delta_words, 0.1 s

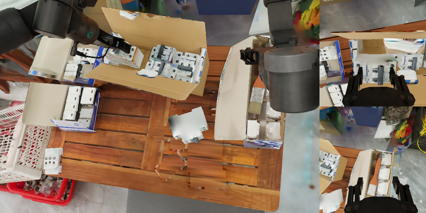R 60 614 298, -1 82 58, 100 0 2, 61. L -292 693 390, 7 97 22, 94 0 -33, 52. Camera 839, -24 92 30, 97 25 0

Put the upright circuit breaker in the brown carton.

R right 0 tipaway 0 close 1 L right 1 down 32 near 3 tipnear 1 close 14
